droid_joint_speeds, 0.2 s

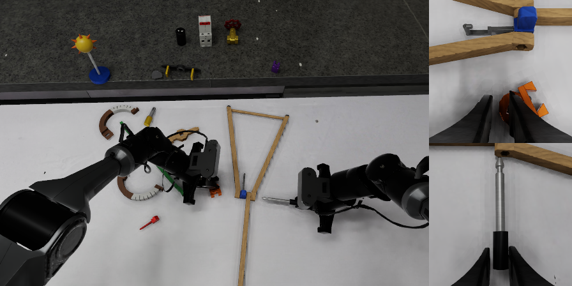R joints -4 100 -48 39 47 -112, 290 -239 32, 12 45 -88, 98 -19 3, 12. L joints -27 131 -88 -52 52 106, 357 -32 16, -8 -63 -77, -99 16 -3, 14. Camera 91 -23 710, 48 -2 -88, -5 -100 0

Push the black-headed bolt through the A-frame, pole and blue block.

[0.04, 0.06, 0.05, 0.06, -0.12, -0.07, 1.00, -0.01, 0.06, -0.06, -0.04, 0.07, 0.05, 0.86]
